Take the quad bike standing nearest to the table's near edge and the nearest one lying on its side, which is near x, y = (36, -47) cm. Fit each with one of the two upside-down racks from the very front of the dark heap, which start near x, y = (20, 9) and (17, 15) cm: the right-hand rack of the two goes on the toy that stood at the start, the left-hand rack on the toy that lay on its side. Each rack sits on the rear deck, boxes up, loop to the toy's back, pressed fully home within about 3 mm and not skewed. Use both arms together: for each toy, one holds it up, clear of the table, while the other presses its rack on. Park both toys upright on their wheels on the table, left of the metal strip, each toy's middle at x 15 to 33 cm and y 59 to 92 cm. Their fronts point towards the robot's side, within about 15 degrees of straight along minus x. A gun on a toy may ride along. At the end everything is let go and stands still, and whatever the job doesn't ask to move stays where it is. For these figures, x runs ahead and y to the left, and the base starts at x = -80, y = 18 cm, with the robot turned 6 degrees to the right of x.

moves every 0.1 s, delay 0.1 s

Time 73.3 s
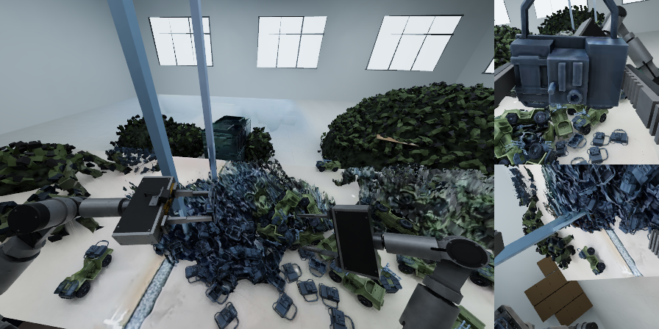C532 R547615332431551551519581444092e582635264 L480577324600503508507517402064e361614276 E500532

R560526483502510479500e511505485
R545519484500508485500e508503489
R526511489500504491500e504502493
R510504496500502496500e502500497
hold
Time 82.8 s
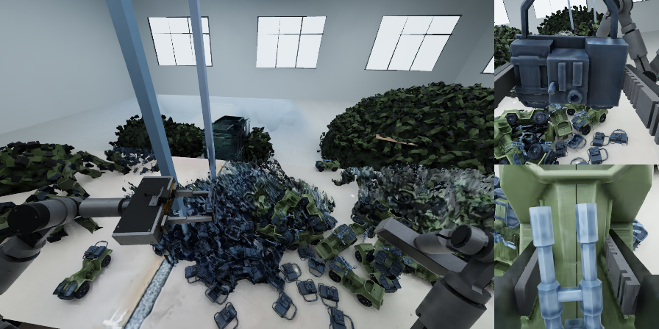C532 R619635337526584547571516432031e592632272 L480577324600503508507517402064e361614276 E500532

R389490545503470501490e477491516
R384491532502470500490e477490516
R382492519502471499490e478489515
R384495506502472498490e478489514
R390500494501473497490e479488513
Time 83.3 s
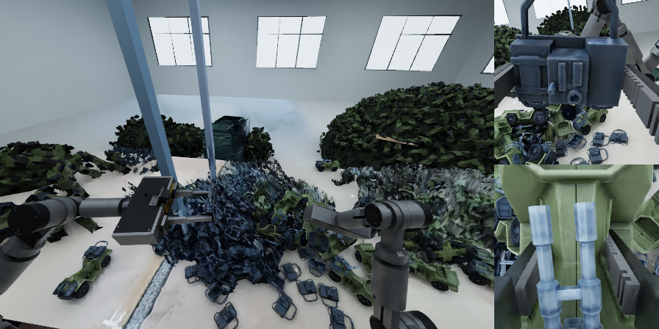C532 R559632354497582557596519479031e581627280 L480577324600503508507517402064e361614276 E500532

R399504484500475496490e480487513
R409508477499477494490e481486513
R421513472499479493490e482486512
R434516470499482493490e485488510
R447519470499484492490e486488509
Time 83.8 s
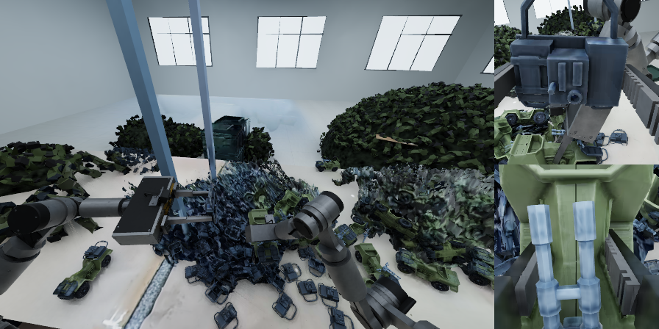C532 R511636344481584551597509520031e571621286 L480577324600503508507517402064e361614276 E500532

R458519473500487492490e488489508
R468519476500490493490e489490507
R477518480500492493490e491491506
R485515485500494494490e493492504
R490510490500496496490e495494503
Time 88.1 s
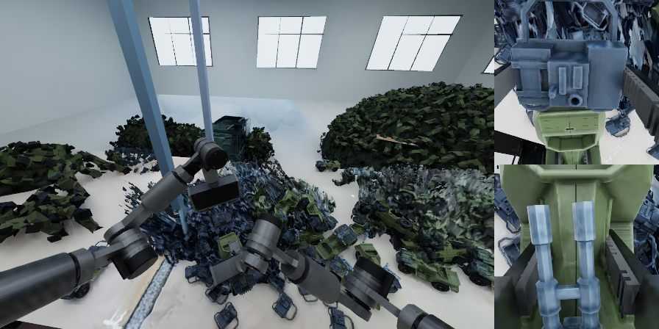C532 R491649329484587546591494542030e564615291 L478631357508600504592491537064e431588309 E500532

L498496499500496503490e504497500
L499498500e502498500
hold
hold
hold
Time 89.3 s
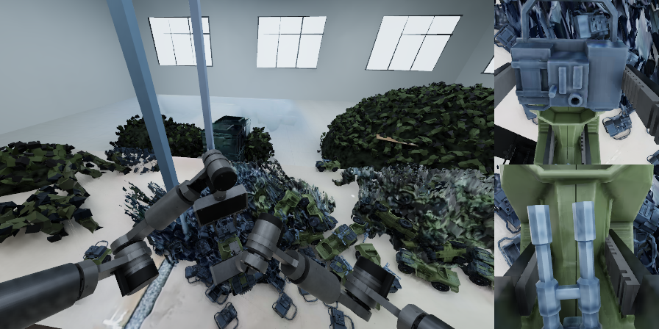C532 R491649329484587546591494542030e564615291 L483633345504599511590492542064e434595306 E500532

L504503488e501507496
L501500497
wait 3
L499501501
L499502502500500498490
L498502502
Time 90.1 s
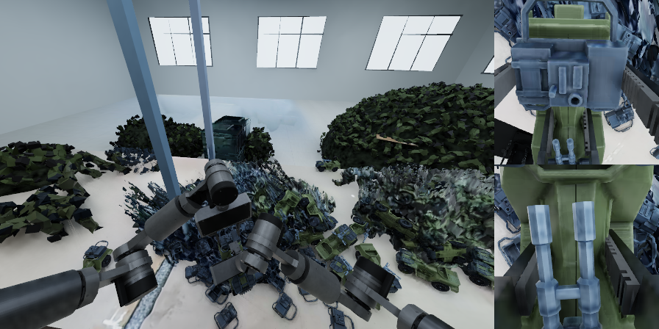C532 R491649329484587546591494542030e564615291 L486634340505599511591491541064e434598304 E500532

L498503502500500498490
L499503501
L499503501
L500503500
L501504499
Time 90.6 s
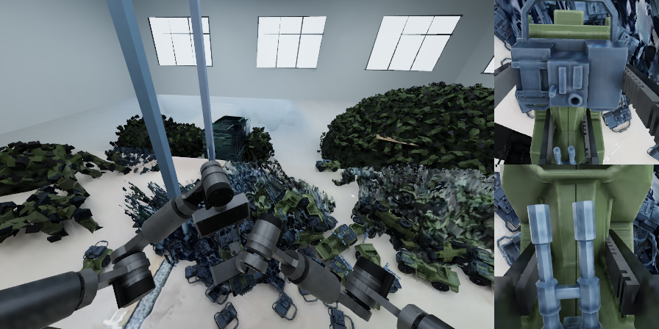C532 R491650328484587546591494541030e564615291 L485636341507599512590489541064e433600303 E500532

L501503500
L500502500
L500502501
L500502502
L500501502
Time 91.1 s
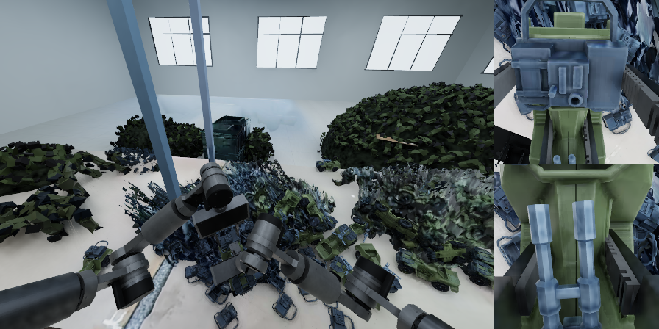C532 R491650329484587546591494541030e564615291 L485637341507599512590488541064e432601303 E500532

L501502500
L501502499
L501503499
L501503499
L501501499
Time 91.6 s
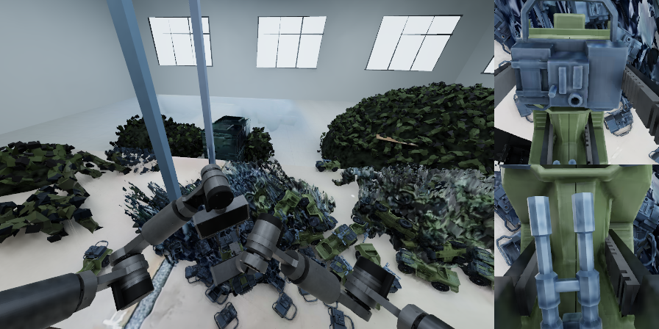C532 R492650328485587546591494542030e564615291 L485639341507599512590488541064e432601303 E500532

L500498500
L500497500
L500496499
L500497499
hold
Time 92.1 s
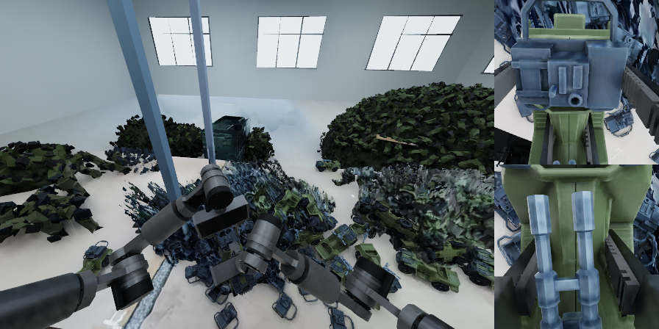C532 R491650328484587546591494542030e564615291 L485638341507599512590489542064e432601303 E500532

hold
hold
L500500500499500500529
L500500500499500500529
L501499500500500500524
L500499500500500500511
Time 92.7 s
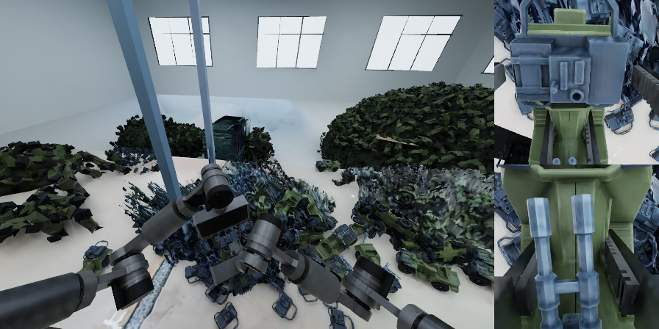C532 R491649329484587546591494542030e564615291 L485638341507599511590489541086e432601303 E500532

hold
hold
L503513498e500505496
L508538492498499501500e500516489
L507544489497499502500e501518487
L503522493e501509493
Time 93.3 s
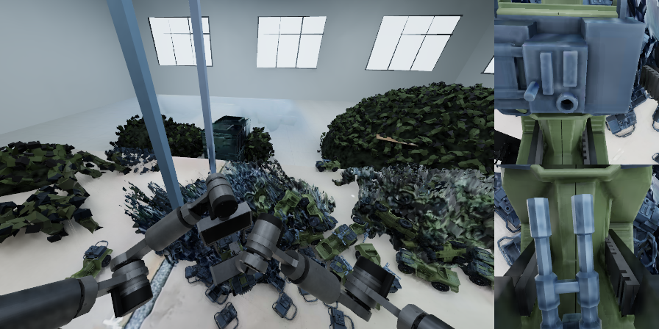C532 R491649329484587546591494542030e564615291 L487647339507599509590490542092e432604301 E500532

L501504498
hold
hold
hold
L500500500500500500460
L500500499500499500460
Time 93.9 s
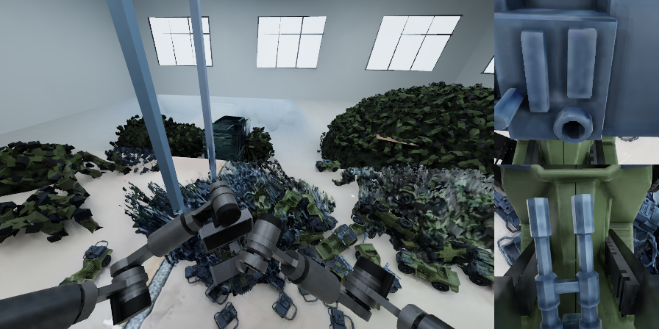C532 R491649329484587546591494542030e564615291 L488651337506600508590491542087e432607299 E500532

L500500500500500500460
L500500500500500500460
L500499500500500500460
L500499500500500500460
R500499500500500500526
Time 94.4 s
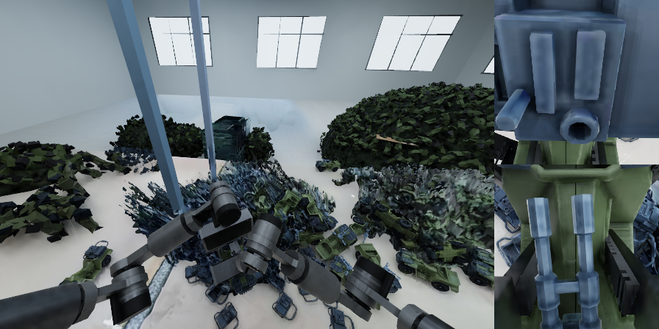C532 R491649329484587546591494542030e564615291 L488651338506600508590491542078e432607299 E500532

R500499500500500500526
R500499500500500500522
R500499500500500500509e498502496
Re498502496
hold
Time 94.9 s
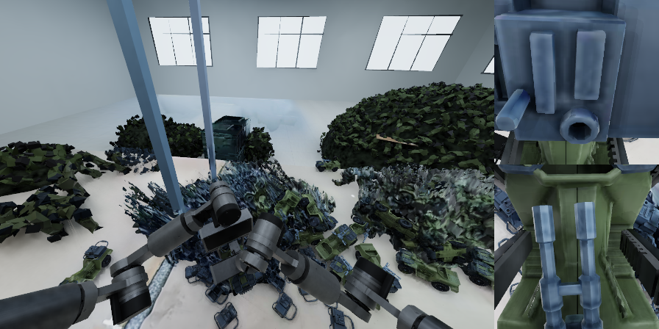C532 R491649329484587547591494542056e564615290 L488651338506600508590491543078e432607299 E500532

hold
hold
R501488494e496496501
R504465482e488488504
R509449473e483482506
R509459477e485485505
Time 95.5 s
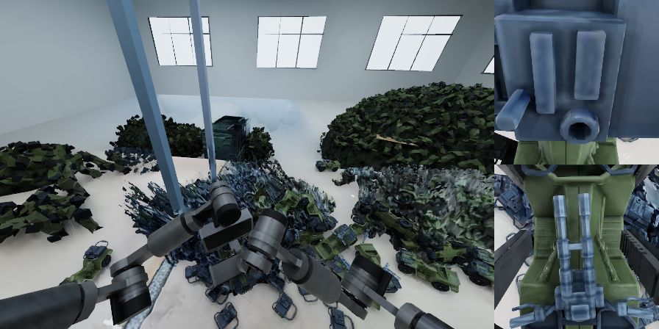C532 R493640324484587547591494542056e561613291 L488651338506600508590491543078e432607299 E500532

R504482490e493493502
R500496498
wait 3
L498501501e499500500
L491503504499501500490e496501500
L483505507498502501490e491502501
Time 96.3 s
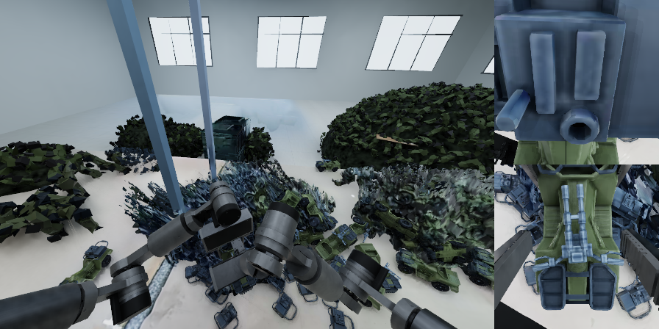C532 R494632320484587547591494542056e558610292 L487651338506600508590491542078e431607299 E500532

L474507510498503502490e487503502
L466509513498504502490e483504502
L458511515497505502490e479505502
L452512515496506503490e476505501
L446512515496506503490e474505501
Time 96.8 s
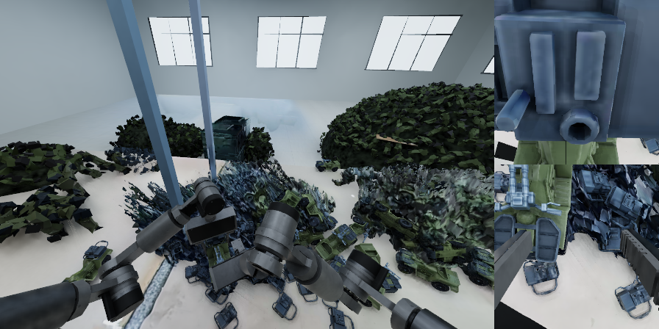C532 R494632320484587547591494542056e558610292 L471656344503600503594496534078e423609300 E500532

L440511515496506502490e470506500
L436509514497507501490e468505499
L433508512497507501490e467505497
L430507509497507501490e467503497
L429505506497507501490e466502496
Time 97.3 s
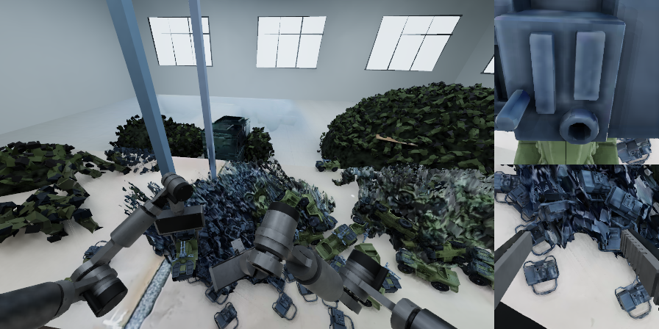C532 R494632320484587547591494542056e558610292 L438661351500600496598500521078e407612299 E500532

L429502504497507500490e467500495
L430499502498507500490e468499495
L433498499499507500490e469499493
L436496497499506500490e471498493
L441495495499506499490e473497493
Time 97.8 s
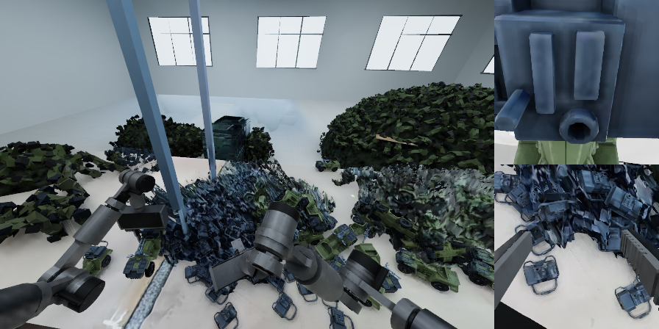C532 R494632320484587547591494542056e558610292 L402662352499600492600501506078e391612296 E500532

L447494494500506499490e475496493
L453493494500505500490e479497493
L460493494500504500490e482496494
L468494495501503500490e486497495
L477495496e490498496
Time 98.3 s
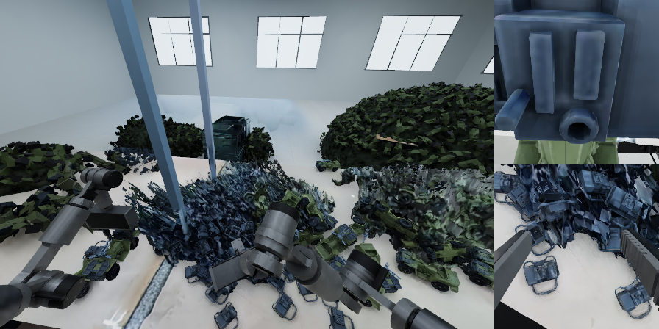C532 R494632320484587547591494542056e558610292 L377659349500600492600500496078e380611293 E500532

L487497497500501500490e494498498
L495499499e498499499
hold
hold
hold
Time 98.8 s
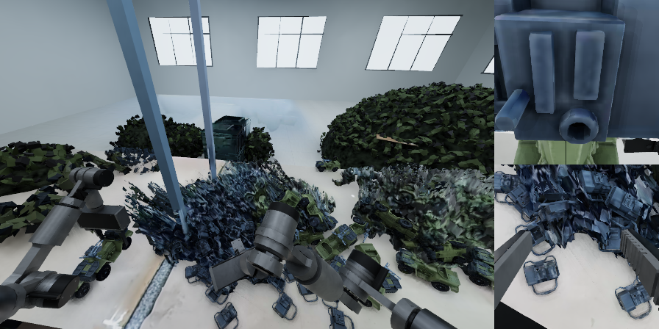C532 R494632320484587547591494542056e558610292 L372658348500600492600500495078e378611292 E500532

hold
L501516502e503505496
L501554504e509517488
L499582499e514526481
L500570494e512522483
L500532495e505510491
L500506499
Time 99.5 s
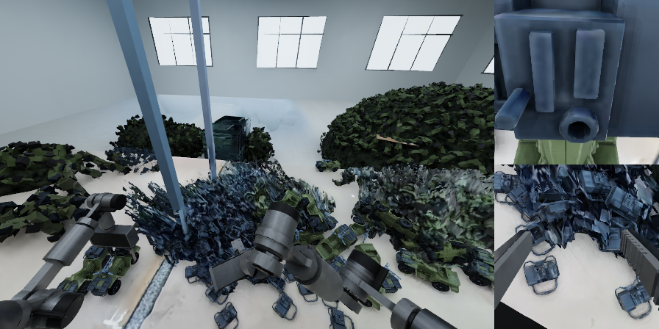C532 R494632320484587547591494542056e558610292 L372685347499600492600500495078e381618286 E500532

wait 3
L500501500
L500503500
L500503500
L500504500
L500503500
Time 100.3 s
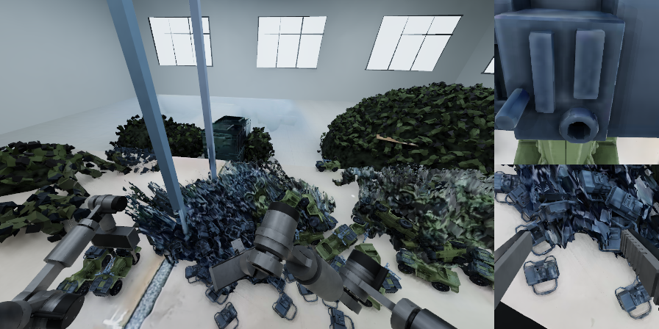C532 R494632320484587547591494542056e558610292 L372687348499600492600500495078e382619286 E500532

L500503500
L500504500
L501504500
L501504500
L500503501
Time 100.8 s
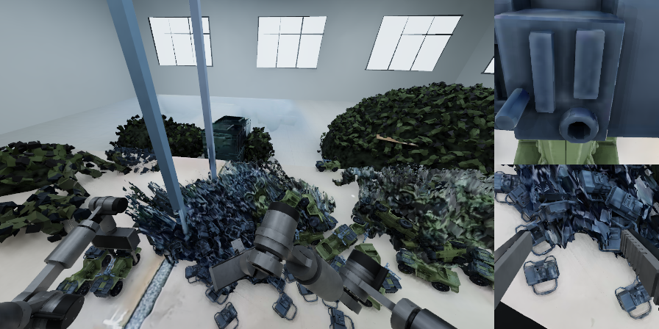C532 R494632320484587547591494542056e558610292 L371688348499600493600500495078e382619286 E500532

hold
hold
hold
hold
L500500500500501500515
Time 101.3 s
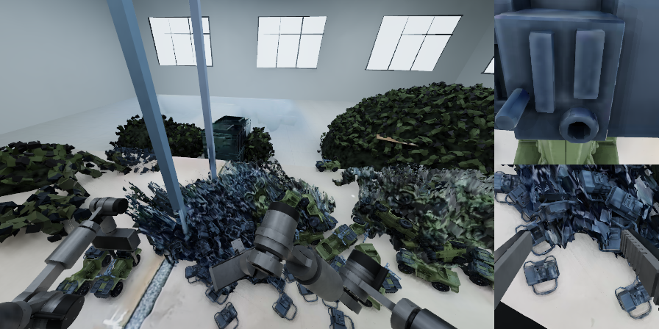C532 R494632320484587547591494542056e558610292 L371689348500600492600500495078e382619286 E500532

L500500500500501500515
L500499500500500500512
hold
hold
hold
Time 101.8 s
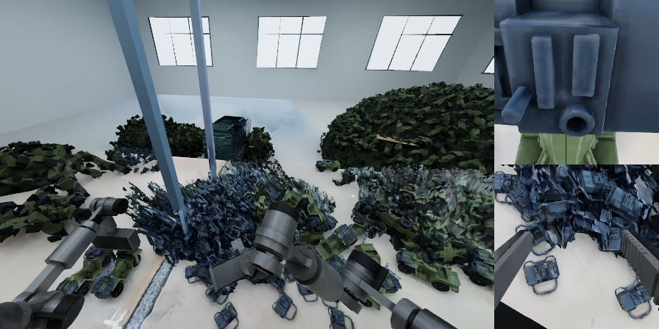C532 R494632320484587547591494542056e558610292 L371689348499600492600500495092e381618286 E500532

L500484502e496496502
L500451503501499499500e488487507
L500427501e482480511
L498439497500500501500e484482510
L499473497e493491505
L500495499
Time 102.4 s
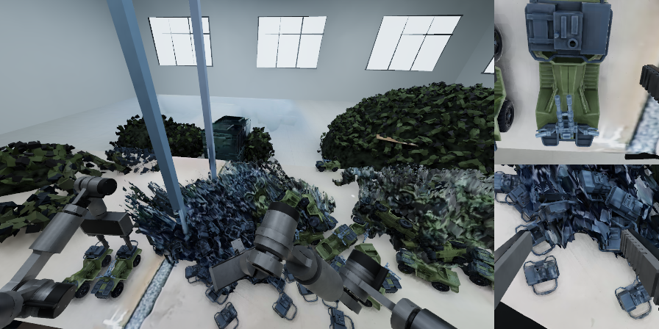C532 R494632320484587547591494542056e558610292 L372666348500600493600500495092e376613289 E500532

hold
hold
hold
hold
hold
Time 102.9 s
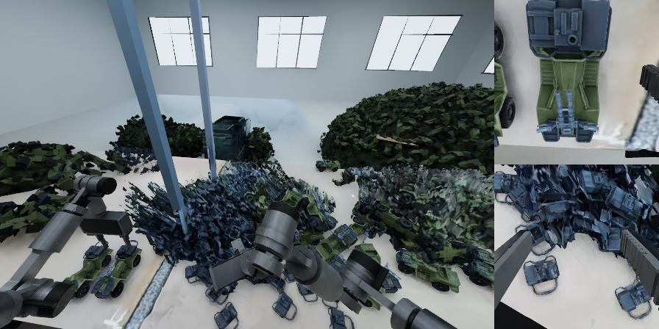C532 R494632320484587547591494542056e558610292 L372665348500600493600500495092e376612289 E500532

hold
hold
hold
hold
hold
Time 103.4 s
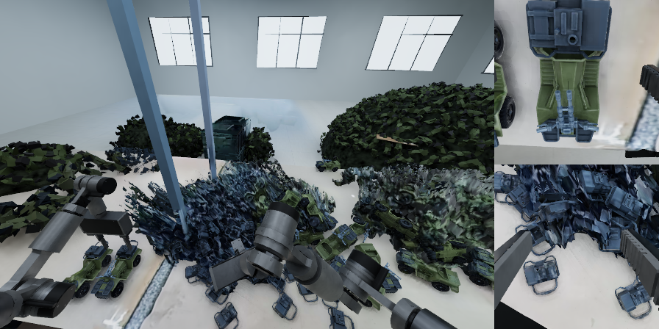C532 R494632320484587547591494542056e558610292 L372665348500600493600500495092e376612289 E500532

hold
hold
hold
hold
hold
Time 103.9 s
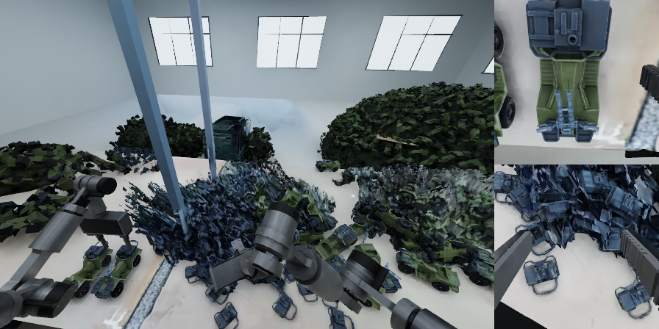C532 R494632320484587547591494542056e558610292 L372665348500600493600500495092e376612289 E500532

done
